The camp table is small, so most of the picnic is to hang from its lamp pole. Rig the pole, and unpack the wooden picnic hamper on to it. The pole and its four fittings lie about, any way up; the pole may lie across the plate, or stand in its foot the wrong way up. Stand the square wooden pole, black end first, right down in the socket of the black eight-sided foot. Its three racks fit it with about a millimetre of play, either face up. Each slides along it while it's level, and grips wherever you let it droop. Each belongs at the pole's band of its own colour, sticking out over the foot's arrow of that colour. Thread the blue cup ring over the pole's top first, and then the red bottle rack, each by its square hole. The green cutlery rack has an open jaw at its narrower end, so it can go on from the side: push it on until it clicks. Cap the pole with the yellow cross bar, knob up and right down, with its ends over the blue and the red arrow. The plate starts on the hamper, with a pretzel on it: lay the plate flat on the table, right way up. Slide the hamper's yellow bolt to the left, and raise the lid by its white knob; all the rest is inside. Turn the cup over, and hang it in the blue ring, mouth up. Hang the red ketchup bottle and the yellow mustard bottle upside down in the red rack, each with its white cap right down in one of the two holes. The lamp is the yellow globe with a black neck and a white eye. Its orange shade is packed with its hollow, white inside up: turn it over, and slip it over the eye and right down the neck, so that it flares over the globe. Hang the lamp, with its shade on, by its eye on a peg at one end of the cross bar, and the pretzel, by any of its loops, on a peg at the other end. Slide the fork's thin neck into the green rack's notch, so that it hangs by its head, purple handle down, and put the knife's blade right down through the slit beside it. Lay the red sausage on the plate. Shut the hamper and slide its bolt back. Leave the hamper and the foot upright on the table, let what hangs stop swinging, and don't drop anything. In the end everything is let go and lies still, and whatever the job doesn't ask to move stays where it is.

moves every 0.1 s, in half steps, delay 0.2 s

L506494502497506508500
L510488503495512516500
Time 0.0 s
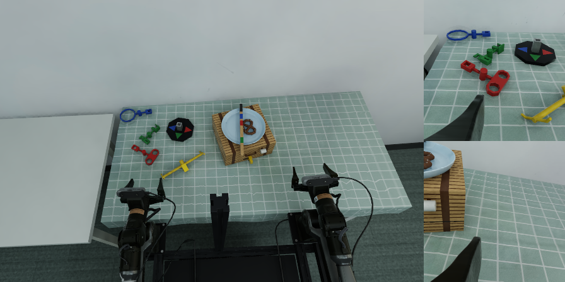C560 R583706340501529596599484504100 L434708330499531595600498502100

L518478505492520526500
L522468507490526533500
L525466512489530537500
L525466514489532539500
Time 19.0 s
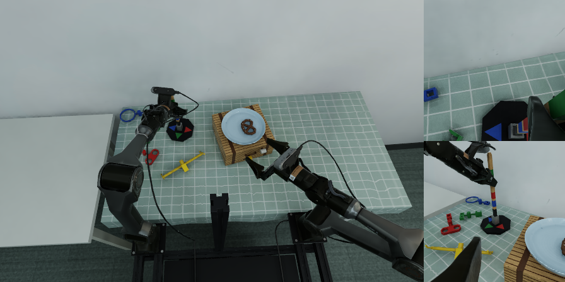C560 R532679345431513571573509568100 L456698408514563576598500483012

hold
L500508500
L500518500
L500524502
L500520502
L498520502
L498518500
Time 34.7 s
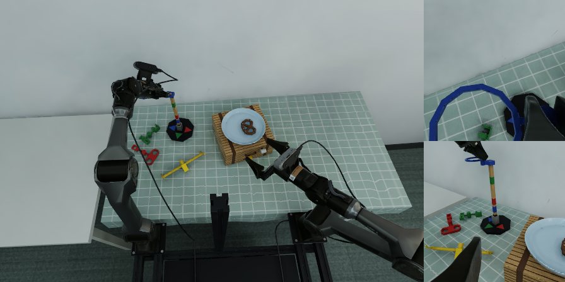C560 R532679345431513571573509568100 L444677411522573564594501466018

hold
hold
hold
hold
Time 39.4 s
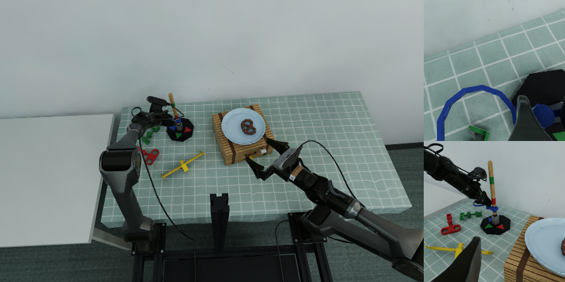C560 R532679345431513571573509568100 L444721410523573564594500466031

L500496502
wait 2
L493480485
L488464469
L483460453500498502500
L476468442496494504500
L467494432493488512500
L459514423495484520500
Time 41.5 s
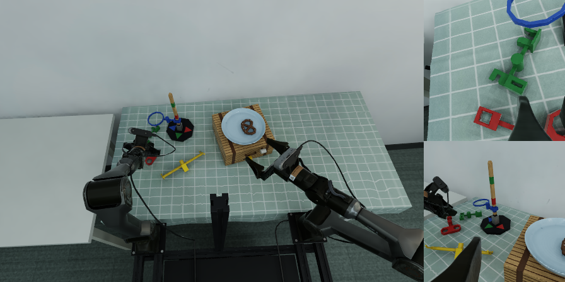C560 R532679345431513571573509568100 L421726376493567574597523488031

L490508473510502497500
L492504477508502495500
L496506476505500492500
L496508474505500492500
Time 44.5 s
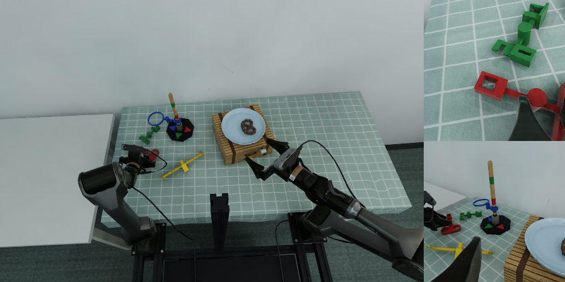C560 R532678345431513571573509568100 L418735372501560580598513489031

L496504526
L496504526
L497502522
L497498516
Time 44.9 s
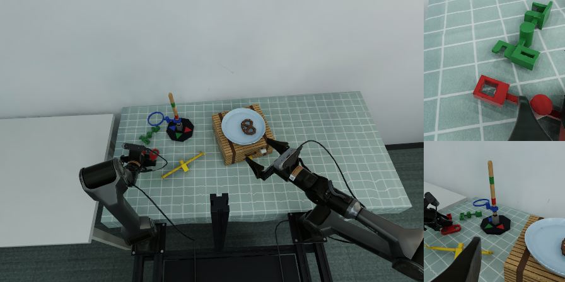C560 R532678345431513571573509568100 L418737374501560580598513489031

L497496512
L497496512
L497496512
L497496512
L499496508
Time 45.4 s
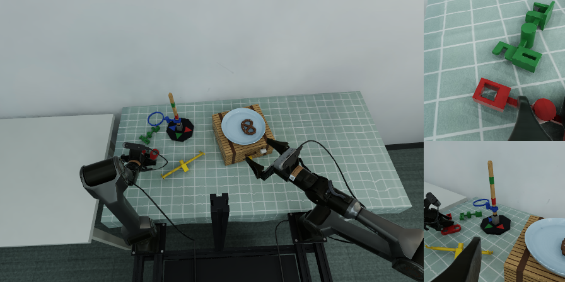C560 R532678345431513571573509568100 L418738375501560580598514489031

L500498504
hold
hold
hold
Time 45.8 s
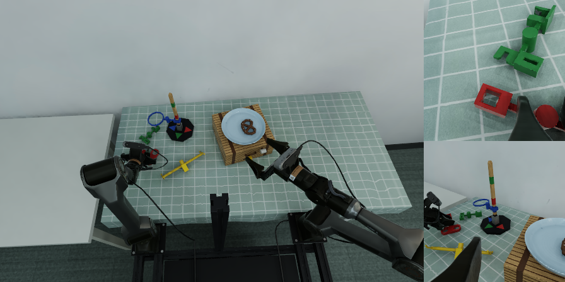C560 R532678345431513571573509568100 L418737376500559581598514489031

L500500500500500500469
L500500500500500500469
L500500500500500500483
L500500500500500500483
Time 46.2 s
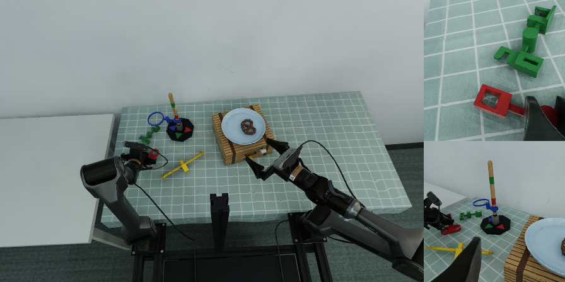C560 R532678345431513571573509568100 L418737376500559581598514489018

L500500500500500500483
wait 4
L500474500
L500450502
L511428511502502502490
L525418518502504504490
L544406527502504504490
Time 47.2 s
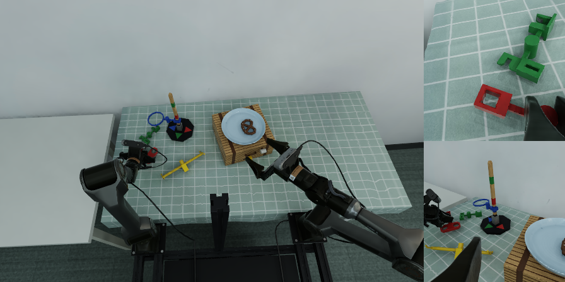C560 R532678345431513571573509568100 L417731377500558581598515490018

L558396532500504504490
L564388534500498500490
L564384530498492496490
L562382528497486488490
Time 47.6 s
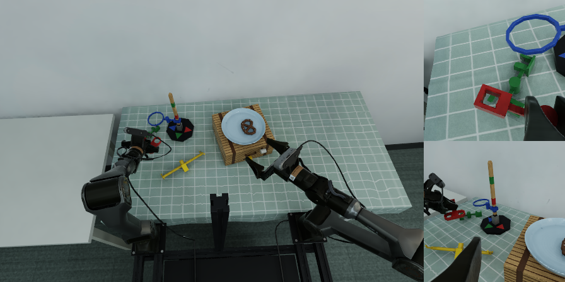C560 R532678345431513571573509568100 L426715384501557582597518486018

L560380528497480482490
L562382526497480482490
L564384524495480486490
L569384521492482493490
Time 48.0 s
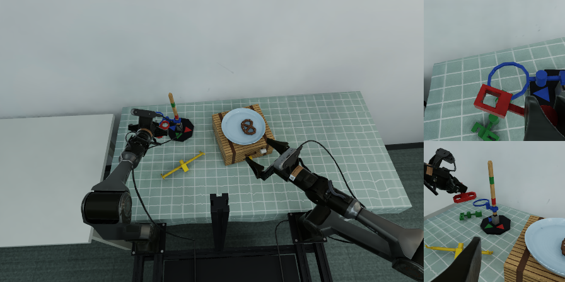C560 R532678345431513571573509568100 L438696391499557582599512493018

L569386519490484499490
L567404523488484499490
L564420526486480497490
L554446532488480493490
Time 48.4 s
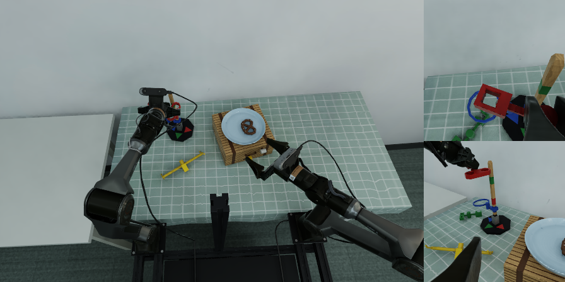C560 R532678345431513571573509568100 L452676396495559581600508500018

L542466529491480491490
L528480526495482492490
L511490515496486494490
L507494513496488494490
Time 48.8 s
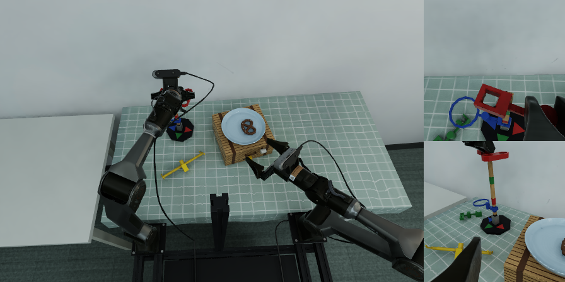C560 R532678345431513571573509568100 L462669402492563577600504508018

L505494514498490494490
L509494515498490494490
L505496508498492496490
L502504502498494496490
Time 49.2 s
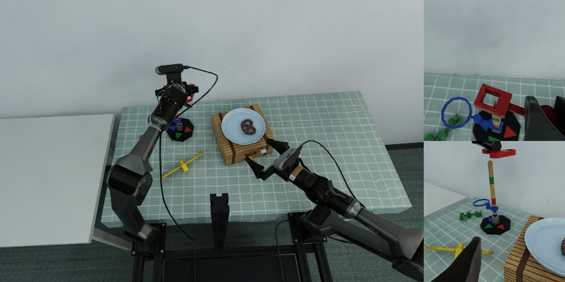C560 R532678345431513571573509568100 L464668406490564576599501512018

L496510500
L496512498
L498518500
L498518500
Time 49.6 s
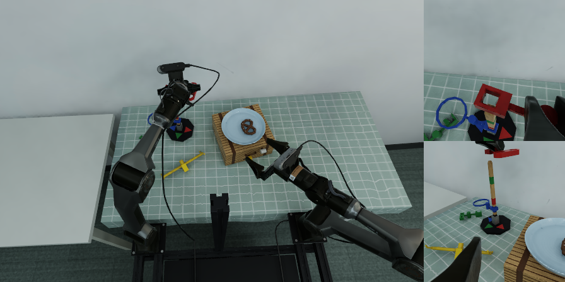C560 R532678345431513571573509568100 L465669406490565576599499514018

L496512500
L494506500
L492502499
L492500497
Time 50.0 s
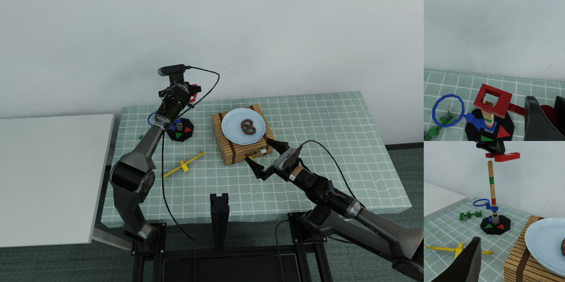C560 R532678345431513571573509568100 L466671406491565575599498514018

L492500497
L494500500
L494498500
L496498498
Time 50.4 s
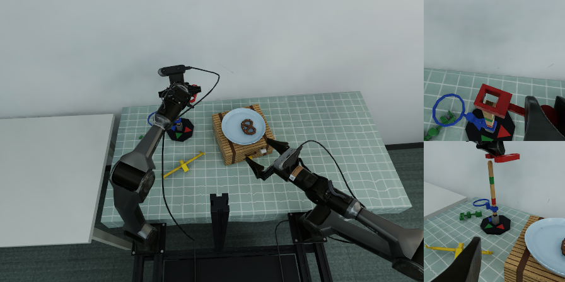C560 R532678345431513571573509568100 L465672406490565575599498515018

hold
hold
L500496500
L500494500
